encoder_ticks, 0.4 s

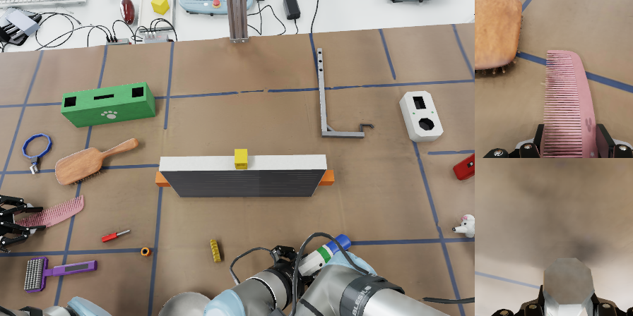R joints 137 -79 135 -131 -129 -68, 260 -141 53, 31 -57 -76, 87 50 -1, 39. L joints -29 -111 -123 -65 61 138, 404 564 17, 24 -60 -76, -93 -36 0, 53. Camera 203 -18 813, 41 4 -91, -2 -100 -6
3606,1149,3578,557,584,1279,39,1722,783,654,1314,2742,3613,53

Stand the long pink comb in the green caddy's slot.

3638,1197,3562,574,539,1337,0,1722,783,654,1315,2742,3613,14
